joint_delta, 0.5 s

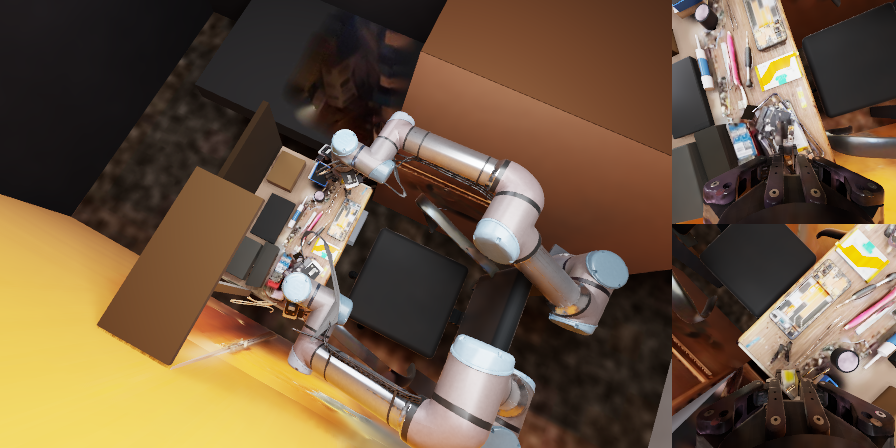R joints 95 -32 46 -103 -90 39, 826 -95 40, 0 -1 -100, 55 84 -1, 24. L joints -79 -125 -90 -49 87 -71, 708 299 53, 12 -2 -99, -99 12 -12, 15. Camera 557 290 1291, 14 -19 -97, -78 -62 0

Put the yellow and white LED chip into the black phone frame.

R500499498501500501492 L500500500500500500485
